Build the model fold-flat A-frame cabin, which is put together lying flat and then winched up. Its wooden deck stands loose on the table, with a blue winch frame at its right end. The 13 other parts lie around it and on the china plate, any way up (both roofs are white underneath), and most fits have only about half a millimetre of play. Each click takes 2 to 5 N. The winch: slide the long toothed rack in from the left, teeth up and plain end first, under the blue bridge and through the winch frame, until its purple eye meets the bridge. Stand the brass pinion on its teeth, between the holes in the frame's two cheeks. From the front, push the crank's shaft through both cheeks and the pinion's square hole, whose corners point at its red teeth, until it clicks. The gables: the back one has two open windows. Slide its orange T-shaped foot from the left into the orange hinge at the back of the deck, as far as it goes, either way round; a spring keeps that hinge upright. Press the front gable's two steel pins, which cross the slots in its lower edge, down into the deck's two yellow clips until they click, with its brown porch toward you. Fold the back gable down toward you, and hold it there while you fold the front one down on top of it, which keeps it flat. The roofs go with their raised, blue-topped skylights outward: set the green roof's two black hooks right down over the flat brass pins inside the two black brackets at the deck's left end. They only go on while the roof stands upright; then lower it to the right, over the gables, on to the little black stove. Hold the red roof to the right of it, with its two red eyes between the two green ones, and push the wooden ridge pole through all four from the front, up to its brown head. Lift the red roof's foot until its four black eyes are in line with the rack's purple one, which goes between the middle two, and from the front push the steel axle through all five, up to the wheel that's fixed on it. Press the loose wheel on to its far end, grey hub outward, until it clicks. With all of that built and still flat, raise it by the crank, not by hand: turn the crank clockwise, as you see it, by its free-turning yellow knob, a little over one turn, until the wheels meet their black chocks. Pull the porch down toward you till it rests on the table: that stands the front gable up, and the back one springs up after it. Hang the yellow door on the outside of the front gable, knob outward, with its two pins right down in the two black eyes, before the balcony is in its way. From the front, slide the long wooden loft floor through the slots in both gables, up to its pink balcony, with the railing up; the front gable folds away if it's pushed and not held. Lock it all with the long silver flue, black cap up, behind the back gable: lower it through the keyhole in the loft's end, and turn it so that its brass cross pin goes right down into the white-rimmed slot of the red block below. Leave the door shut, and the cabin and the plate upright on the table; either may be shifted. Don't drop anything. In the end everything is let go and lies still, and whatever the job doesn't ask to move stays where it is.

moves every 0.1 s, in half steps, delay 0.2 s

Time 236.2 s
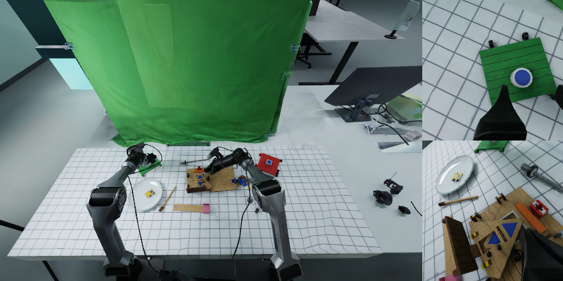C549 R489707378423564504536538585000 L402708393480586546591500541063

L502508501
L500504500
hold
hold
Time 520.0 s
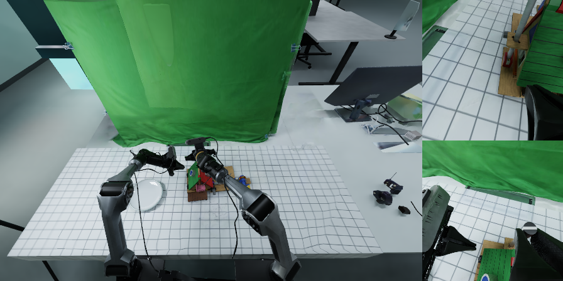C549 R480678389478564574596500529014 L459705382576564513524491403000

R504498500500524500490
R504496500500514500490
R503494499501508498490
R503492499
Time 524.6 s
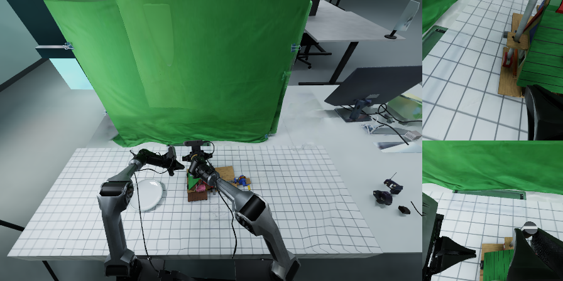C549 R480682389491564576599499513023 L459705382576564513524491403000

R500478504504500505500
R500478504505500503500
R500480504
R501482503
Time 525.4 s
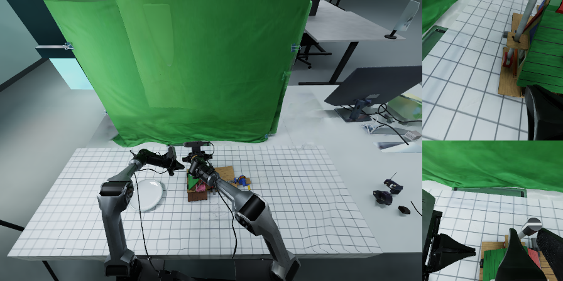C549 R480682388491564576599499513030 L459705382576564513524491403000

hold
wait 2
R503486481
R505472464
R513464448 L489480486508506511500
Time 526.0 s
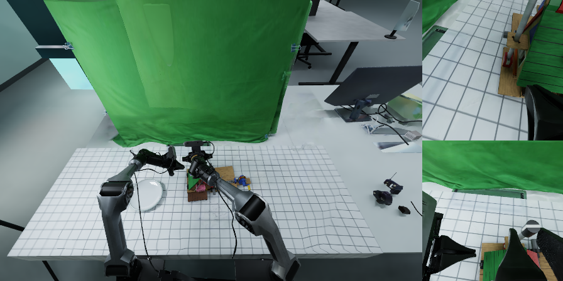C549 R480681389490564577599499513030 L459705382576564513524491403000

R520466440495502497500 L478458473519512521500
R530470437494502495530 L477450457524518528500
R539472437494502495530 L481454450524522532500
R543474434494500495516 L487468442521524533540
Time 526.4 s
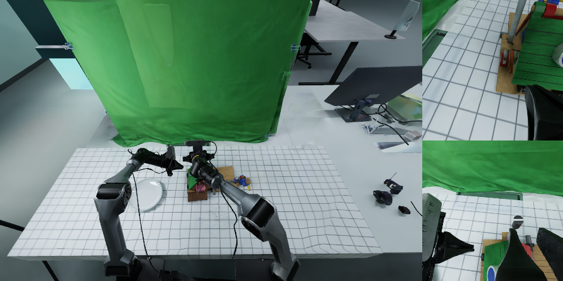C549 R482672382490562578599501513037 L457700379572568514521497402000

R545474435495500497500 L495478435519528532540
R528488454495500497500 L504488428516530531540
R515504472496500495500 L509494426514532530528
R504518484494500495500 L513502423511534531514
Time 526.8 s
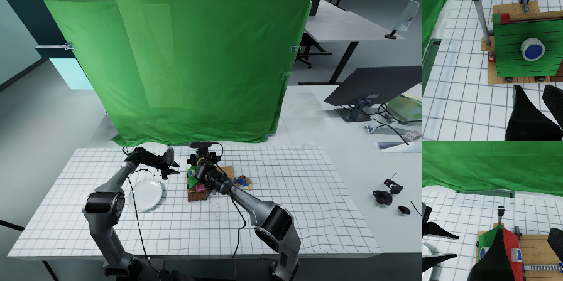C549 R489664374490562578599501512060 L455693370562577513507512401038

R502522488494502495500 L514508421509534530505
R503520490494502495500 L514516420509536527500
R501520489496500495500 L514520420507536526500
R501518494 L513522426506534523500
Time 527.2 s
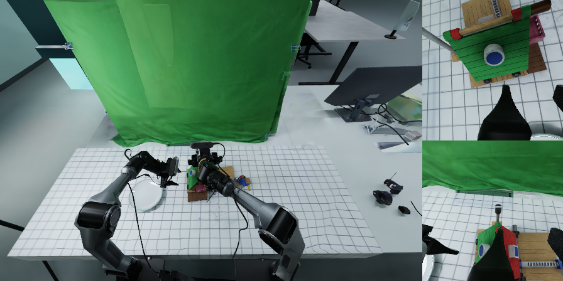C549 R490663372490562578599501512060 L457692356551585507485517402059

R500512496 L511520436505530521500
L507518447504526518500
L503512468505518512500
L501512476503514511500
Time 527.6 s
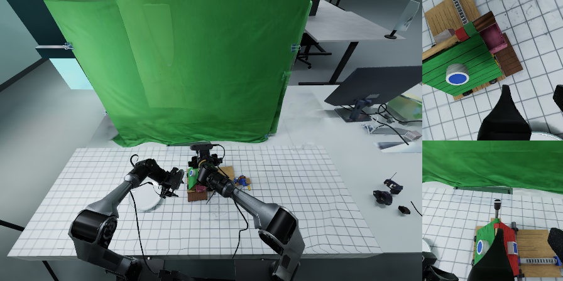C549 R490665371491564577599499512060 L459695344542591500466516407059

L502512479503514508500
L503512477503514508500
L502510479503512508500
L502510483503512508500
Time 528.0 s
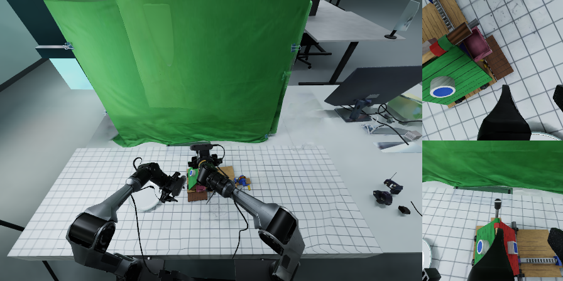C549 R490665371491564577599499513060 L460696339538593498458515411059

L501510485503510506500
L501510485502510505500
L502508483502510505500
L501506489502508505500
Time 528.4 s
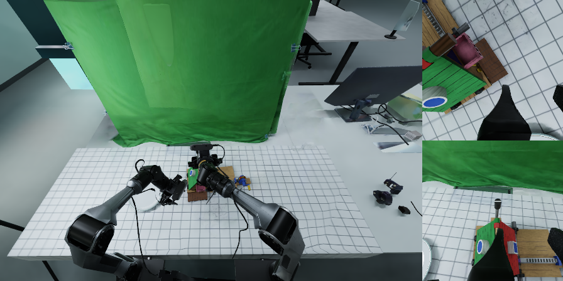C549 R490665371491564577599499512060 L460697336535594496453514413059

L500504496502506505500
L499504497
L498504499
hold
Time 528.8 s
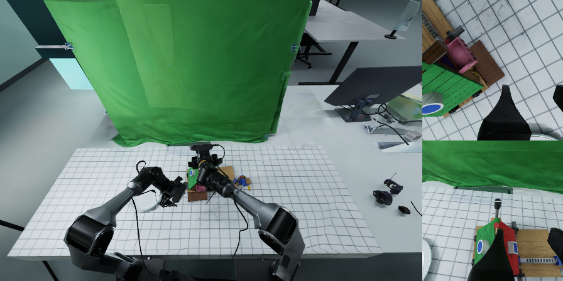C549 R490665371491564577599499512060 L460698334533594496450514415059

hold
hold
hold
hold
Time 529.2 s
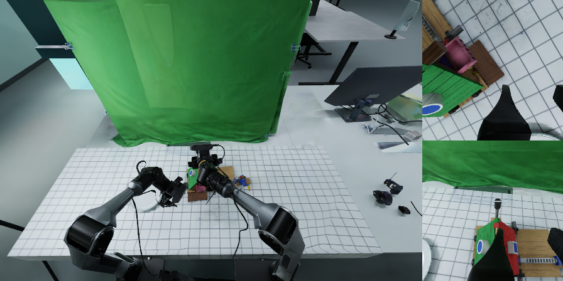C549 R490665371491564577599499512060 L460698334532595496449514415059

hold
hold
hold
hold
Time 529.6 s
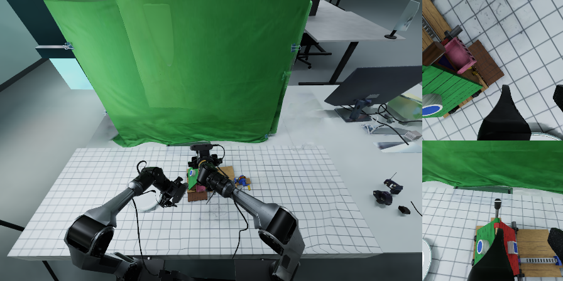C549 R490665371491564577599499512060 L460698334532595496449514415059

hold
hold
hold
hold
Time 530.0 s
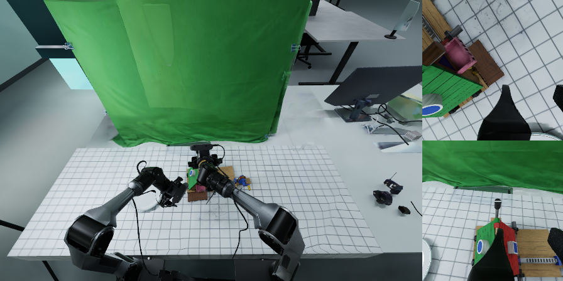C549 R490665371491564577599499512060 L460698334532595496449514415059

hold
hold
hold
hold
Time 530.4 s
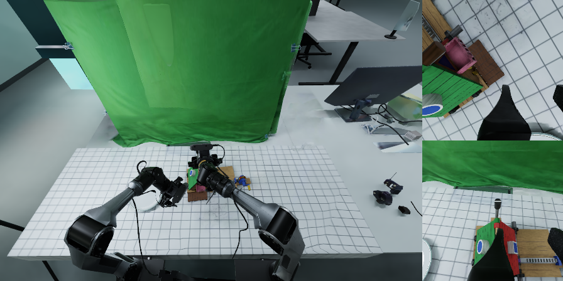C549 R490665371491564577599499512060 L460698334532595496449514415059

done
